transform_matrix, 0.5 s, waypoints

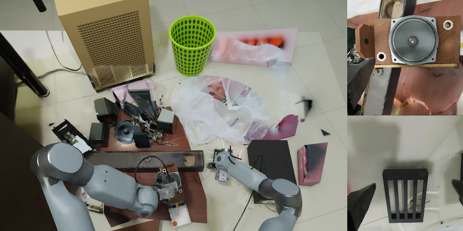R 518 -247 62, 17 -1 -99, 13 99 1, 96. L 358 36 336, 43 -23 -87, -89 -28 -36, 96. Camera 74 -16 1528, 48 3 -88, 2 -100 -2
right matrix: -0.977 0.128 0.170 0.518 0.128 0.992 -0.009 -0.247 -0.169 0.013 -0.985 0.062; gripper: 0.096
left matrix: 0.158 -0.890 0.428 0.358 -0.932 -0.278 -0.234 0.036 0.327 -0.361 -0.873 0.336; gripper: 0.096

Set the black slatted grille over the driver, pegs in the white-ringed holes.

right matrix: -0.973 0.172 0.156 0.555 0.170 0.985 -0.026 -0.263 -0.158 0.001 -0.987 0.060
left matrix: 0.159 -0.890 0.428 0.358 -0.931 -0.279 -0.234 0.036 0.328 -0.361 -0.873 0.336; gripper: 0.097
